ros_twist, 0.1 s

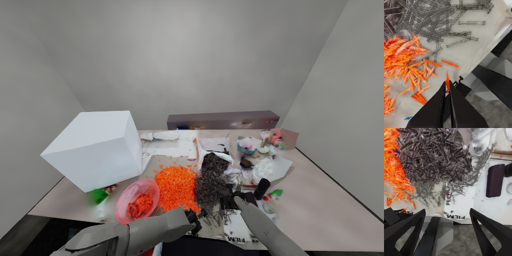R 452 -167 203, 29 1 -96, 0 -100 -1, 89. L 380 55 52, 9 -16 -98, -84 -54 1, 7. Base. Camera 151 61 1015, 83 1 -56, -1 -100 -2

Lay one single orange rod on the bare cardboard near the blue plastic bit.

right_twist: {linear: {x: -0.111, y: 0.184, z: -0.107}, angular: {x: 0.09, y: 0.20, z: 0.76}}
right_gripper: {position: 0.083}
left_twist: {linear: {x: 0.032, y: 0.086, z: 0.101}, angular: {x: 0.03, y: -0.15, z: 0.22}}
left_gripper: {position: 0.001}
cmd_vel: {linear: {x: 0.000, y: 0.000}, angular: {z: 0.00}}
